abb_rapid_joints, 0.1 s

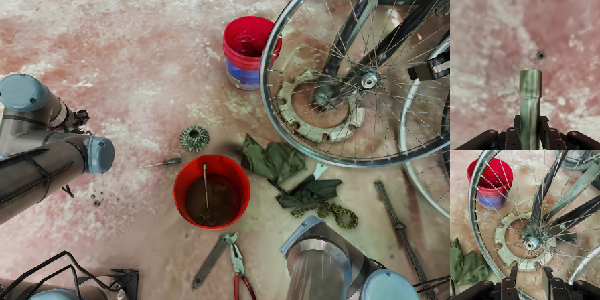R joints 45 -126 110 -95 -71 118, 379 -375 428, 47 0 -88, 31 -93 17, 34. L joints 81 -84 133 -154 -73 -31, 490 442 80, 29 24 -93, -43 90 11, 26. Camera 78 5 765, 42 -4 -91, -5 -100 2
T_ROB_R: MoveAbsJ [45.0,-125.7,110.1,-95.5,-70.6,117.9], vmax, fine, tool0;
T_ROB_R: g_MoveTo 33.8;
T_ROB_L: MoveAbsJ [80.6,-84.2,133.1,-153.8,-73.2,-31.1], vmax, fine, tool0;
T_ROB_L: g_MoveTo 26.2;

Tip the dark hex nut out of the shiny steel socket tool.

T_ROB_R: g_MoveTo 34.4;
T_ROB_L: MoveAbsJ [85.0,-79.0,121.5,-138.6,-82.2,-19.3], vmax, fine, tool0;
T_ROB_L: g_MoveTo 0.1;
